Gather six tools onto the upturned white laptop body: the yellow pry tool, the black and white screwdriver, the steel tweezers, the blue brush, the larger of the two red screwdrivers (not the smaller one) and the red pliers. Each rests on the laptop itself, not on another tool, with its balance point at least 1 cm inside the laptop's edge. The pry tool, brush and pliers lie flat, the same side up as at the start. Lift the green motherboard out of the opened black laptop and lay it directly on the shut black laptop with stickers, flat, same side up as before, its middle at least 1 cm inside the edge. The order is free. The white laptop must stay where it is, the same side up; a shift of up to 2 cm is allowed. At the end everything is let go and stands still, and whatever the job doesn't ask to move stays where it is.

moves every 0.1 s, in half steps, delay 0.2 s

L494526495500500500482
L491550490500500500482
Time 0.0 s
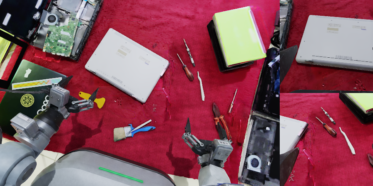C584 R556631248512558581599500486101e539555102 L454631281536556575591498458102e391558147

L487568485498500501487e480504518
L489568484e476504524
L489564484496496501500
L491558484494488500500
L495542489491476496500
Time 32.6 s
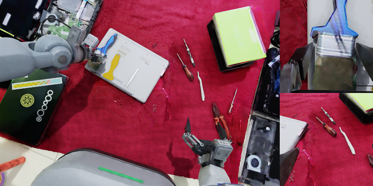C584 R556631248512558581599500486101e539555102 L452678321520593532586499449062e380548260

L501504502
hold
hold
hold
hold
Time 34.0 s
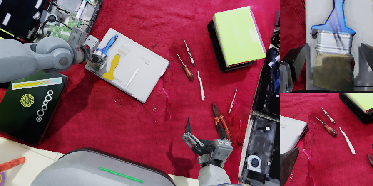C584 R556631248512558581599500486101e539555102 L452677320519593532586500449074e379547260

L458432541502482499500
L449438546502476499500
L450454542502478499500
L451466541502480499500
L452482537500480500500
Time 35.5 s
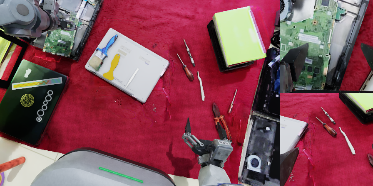C584 R556631248512558581599500486101e539555102 L416664348501593538600499501074e374541259

L446522536501480502500
L467516522500488500500
L466514518500490500500
L470518519500490500500
L468518520500490500500
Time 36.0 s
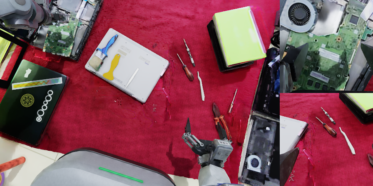C584 R556631248512558581599500486101e539555102 L406668356496593538599499515074e379545262

L478510510498494501500
L480508510
L485508513500496500500
L481508512
L484508509
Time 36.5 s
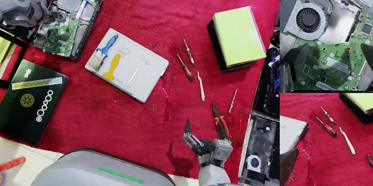C584 R556631248512558581599500486101e539555102 L401671359494593537598499519074e382547263

L486508508
L486508508
L486506508501498502500
L485504506
L493502504
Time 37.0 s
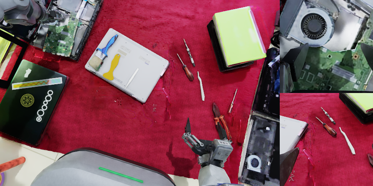C584 R556631248512558581599500486101e539555102 L399673361494593537598499520074e385548264

L496500501
hold
hold
L500500500500500500460
L500500500500500500460
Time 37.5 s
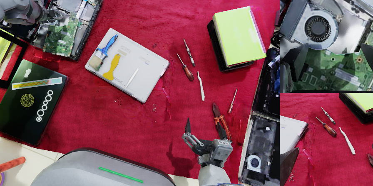C584 R556631248512558581599500486101e539555102 L397673362493593537598499521074e385548265

L500500500500500500460
L500500500500500500460
L500500500500500500467
L500500500500500500482
hold
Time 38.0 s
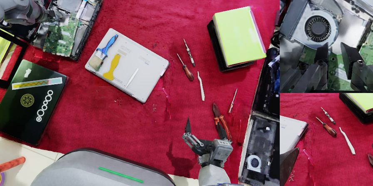C584 R556631248512558581599500486101e539555102 L397673362493593537598499521001e386549265

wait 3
L499516502
L499532504
L494540502
L487542499
L487526491
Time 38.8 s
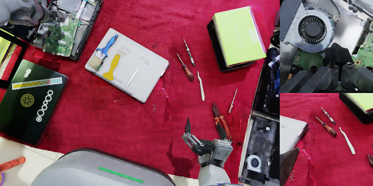C584 R556631248512558581599500486101e539555102 L399677363494593537598498520000e389550265

L489510484
L492502473
L496502464
L499504459
L501504460
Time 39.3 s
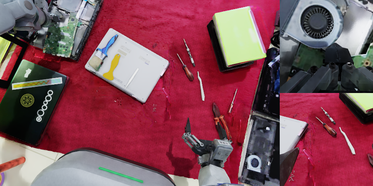C584 R556631248512558581599500486101e539555102 L396681359492592537598500521000e389552264

L504490478
L503474497
L503452503
L502438501
L506462500
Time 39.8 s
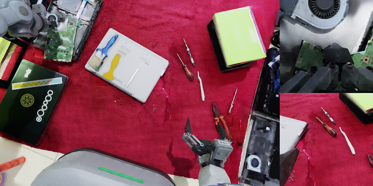C584 R556631248512558581599500486101e539555102 L396677354492593537598500521000e382549261

L511488501
L506500498
hold
hold
L505486482500512508540
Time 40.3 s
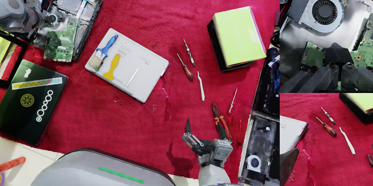C584 R556631248512558581599500486101e539555102 L396672354493593537598500521000e377545259

L509474466501524518540
L516472460502528522540
L521474465504530520540
L519476465504530520539
L511478468502528522527
L515482466502528520511
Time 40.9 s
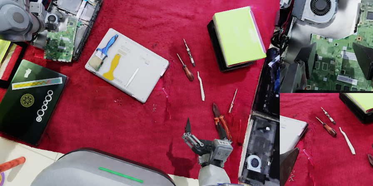C584 R556631248512558581599500486101e539555102 L398665346484589542598519498068e372540257

L515484466502530520500
L510490464502530522500
L513494465502528522500
L512498463500528521500
L512500463500528521500
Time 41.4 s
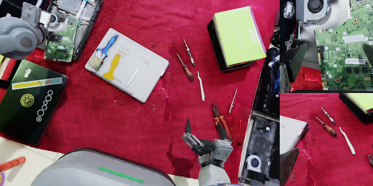C584 R556631248512558581599500486101e539555102 L401661339478584550588539473079e369537255

L508502464502528522500
L510506464502528522500
L509510458500528523500
L511512459500530521500
L514514461500530521500
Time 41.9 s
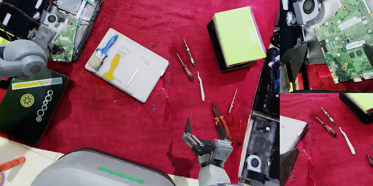C584 R556631248512558581599500486101e539555102 L403661331475578558569556454079e369538255

L511516459500528523500
L513518459502528522500
L513518457502528522500
L510520455500526521500
L510518462499524517500e517508516
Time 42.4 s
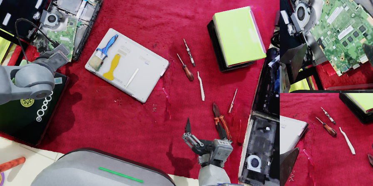C584 R556631248512558581599500486101e539555102 L406663322475571566541569441079e370540256

L506516471500518515500e518504520
L508512483503512510500
L505514488501506504500
L499514488499504504500
L499512490
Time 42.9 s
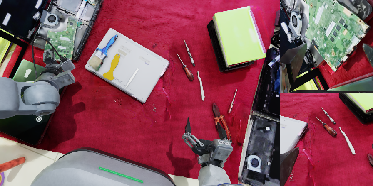C584 R556631248512558581599500486101e539555102 L408667315478568569525573436079e374542258

L502512491501504504500e518502518
L500514492501504504500e521502521
L500510494501506504500
L498504499
hold
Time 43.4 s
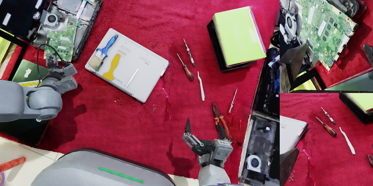C584 R556631248512558581599500486101e539555102 L409670312478568570521574436079e377544260

hold
hold
L493516512
L490528522502504501500
L488518518
L487516514
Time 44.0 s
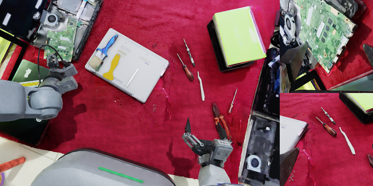C584 R556631248512558581599500486101e539555102 L409673315479567571520574436079e378545261

L493516519
L493514519e517500516
L492510515e519502515
L494506516504500501500
L494506514
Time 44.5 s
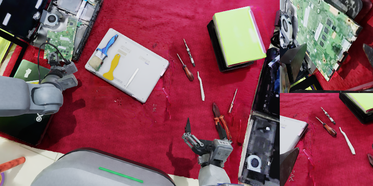C584 R556631248512558581599500486101e539555102 L407677318479567572519575436079e382547262

L493506510512500505500
L493504512519500507500
L495506506516500506500
L494500508516498504500
L495500506509498504500
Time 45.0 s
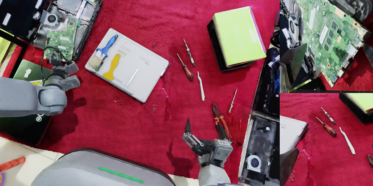C584 R556631248512558581599500486101e539555102 L406677321477557579516582445079e386552262

L496502499
L496498501
hold
hold
L498494501506500500460
L498488499511500503460
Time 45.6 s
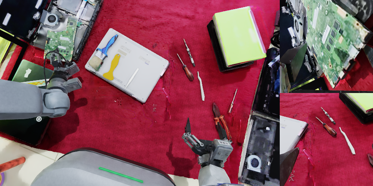C584 R556631248512558581599500486101e539555102 L406677322476553581515585449079e388555261

L501488496514500504460
L503484497518500505460
L501484496516500504462
L500486494514500504476
L501486496511500503487
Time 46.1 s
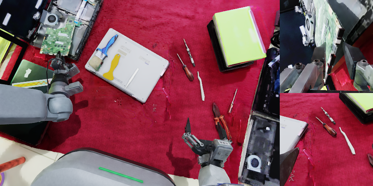C584 R556631248512558581599500486101e539555102 L406673321474541588512591461014e389560258

L504490493507500502488e494516479
L503492495504500501488e488508481
L496494495502498499489
L501476483
L506460471
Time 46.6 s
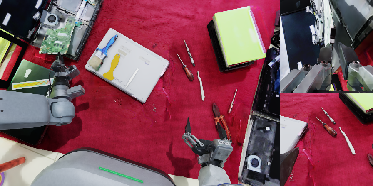C584 R556631248512558581599500486101e539555102 L406670320474534590510594467011e388562255

L514454463
L518450462e458482479
L514472477e471492479
L505494490
hold
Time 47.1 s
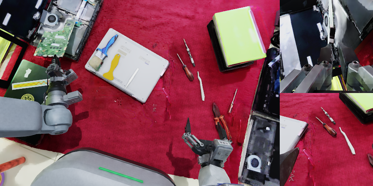C584 R556631248512558581599500486101e539555102 L408660312473535590510594467010e382558253

L501496502
hold
hold
hold
hold
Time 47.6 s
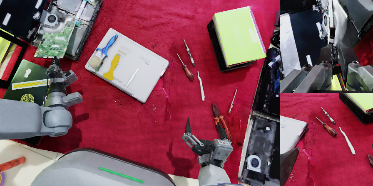C584 R556631248512558581599500486101e539555102 L408660312474535590510594467010e380558251

L486498479500502500490
L471498456
L460504439496504501490
L464506440496506499490e460490462
L463504442496506499490e461490457
L462504440496504499490
L464504440498504501490
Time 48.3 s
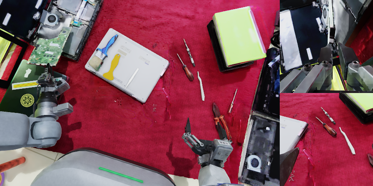C584 R556631248512558581599500486101e539555102 L400659301478535591509594466010e373556246

L466502441498506501490
L460504441496506499490
L459502443496506499490
L463502442e471490456
L462504440498504501490e472492452
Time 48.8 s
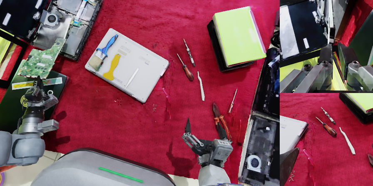C584 R556631248512558581599500486101e539555102 L391659287483537591507593464010e366553237

L460502441498504501490
L456502442
L459502443
L459502445
L471502465
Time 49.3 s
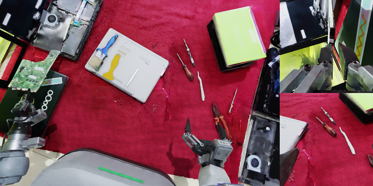C584 R556631248512558581599500486101e539555102 L383659273486538592506593463010e360550227

L475504470
L477504469
L472508462
L485506475
L492512486
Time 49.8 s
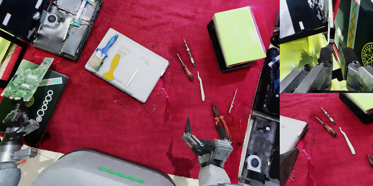C584 R556631248512558581599500486101e539555102 L376659264486538592506593463010e358550219

L496518487e499506469
L496518487e498506463
L487514485
L490514488
L495514489
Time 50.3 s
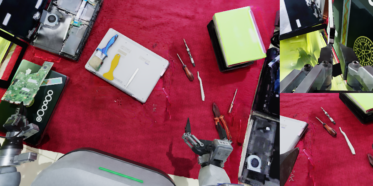C584 R556631248512558581599500486101e539555102 L375662262486538592506593463010e358551213

L497514488e499504467
L497512490e496500464
L491506490
L494502495
L499502496
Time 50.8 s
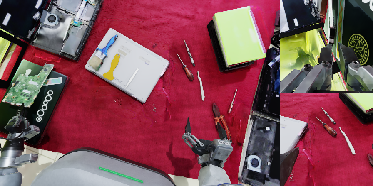C584 R556631248512558581599500486101e539555102 L374664260486538592506593463010e358553208

L499504496
L499504496
hold
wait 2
R516518498494496500478 L500522494500502500514
R532538495487492499478 L502542491498502501512
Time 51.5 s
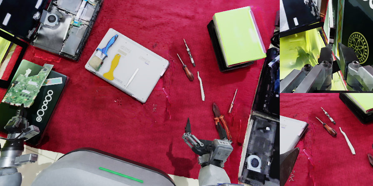C584 R556631248512558581599500486101e541556103 L374664260486538592506593463010e359554207

R547546497482490497485 L499550490498500501509
R546546495482490497500 L498546492e526534459
R545542497482490497500 L499528482e516520454
R544546496479488498500 L491508469
R545542497479488498500e579510536 L498498465
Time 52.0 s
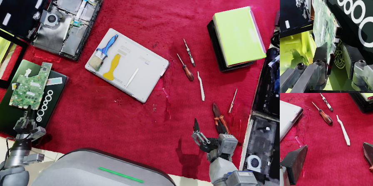C584 R565643246505569572600498495080e552559108 L375675256487538591506592462021e363560202

R547542497479488498500e582504539 L505492465
R543546496477486498500 L504474476e485476469
R543546496476486496500 L506458486e475462470
R539540497480488497500 L494440502
R532536497483490499500e569492545 L498432515
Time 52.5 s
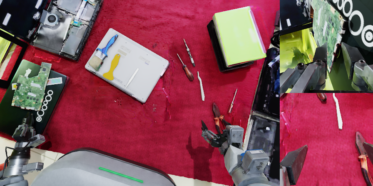C584 R575654245499583556600496508080e570560117 L375670250486538591505592462021e361557196

R528532496483492499500e566486541 L501436518
R536536496480488497500 L507466509e484468482
R538542495479488500500 L506490500e496486466
R550544494479488498500 L497498497
R550542492479488498500e584464574
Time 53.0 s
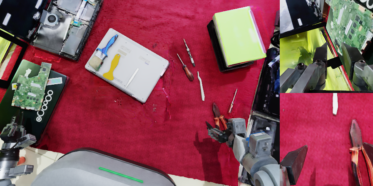C584 R582662244495590543598498517080e584559127 L375659252487538592505593462021e355547195

R534526494487494498500
R530522496491494496500 Le503496474
R525526493489492499500e530486539 Le504496470
R536522496489494497500e533482543 L493500498
R524512497493498498500
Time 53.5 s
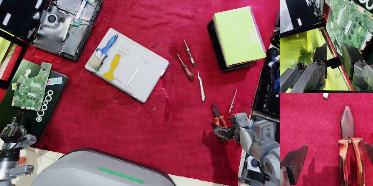C584 R591671242492596528597500526080e597555141 L375659252486538591506592462021e355546191

R513512496
R515512496498498501500 Le504496470
R518512497e519484522 Le505496467
R518508499498498499500e521480523 L493500498
R518508497
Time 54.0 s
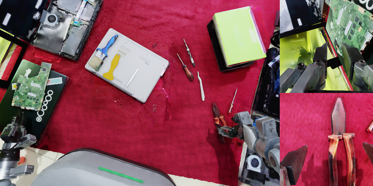C584 R596674242492596526596501528080e601552146 L375659252486538591506592462021e356546188

R512508499
R513510496498500499500 Le505496474
R510508497e513488517 Le506496471
R504502501e513488515 L495498497
R506500498
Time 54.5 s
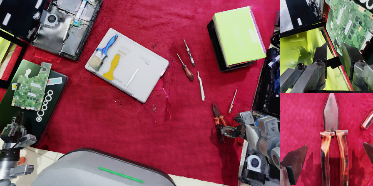C584 R599676242493597524596501528080e604550149 L375659252486538591506592462021e356546185

hold
hold
hold
hold
hold
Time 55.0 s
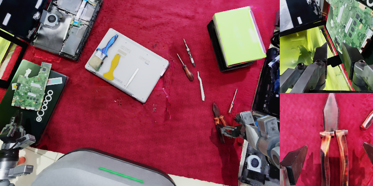C584 R599676241493597523596500528080e605549150 L375659252486538591506592462021e356545184

hold
hold
R499516498
R497532497498502501500
R494538493499504502500
R494530495501504502500
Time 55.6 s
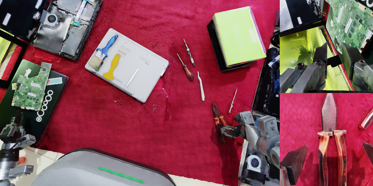C584 R600678241493597523596500528080e605550151 L375659252486538591506592462021e357545183

R499524496e502502514
R497516497e508494514
R501512498
R502512499
R498516501
